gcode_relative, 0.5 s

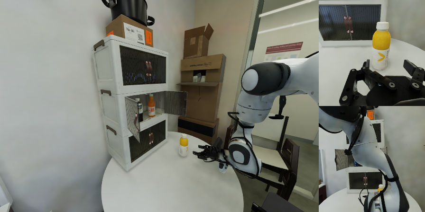R 568 -229 103, 95 23 -23, 23 -97 0, 89. Camera 164 339 612, 82 -51 -25, -53 -85 -1

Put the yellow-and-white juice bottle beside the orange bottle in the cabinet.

G91 G1 X0.0 Y0.3 Z0.1 A0.1 B0.0 C0.1 S88.7
